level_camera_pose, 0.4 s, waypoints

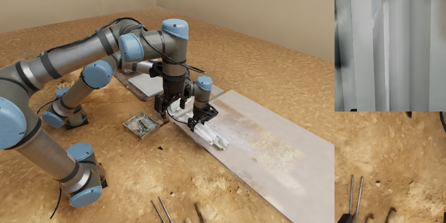R 25 480 557, 0 100 0, 78 0 62, 87. L 177 792 793, 0 100 0, -78 0 -62, 79. Camera 909, 0 65 76, 100 -1 0
R506620389500600500578500562087 L544698448500600500422500438079

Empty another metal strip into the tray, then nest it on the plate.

R506620389500600500578500562088 L549699451500600500422500438039
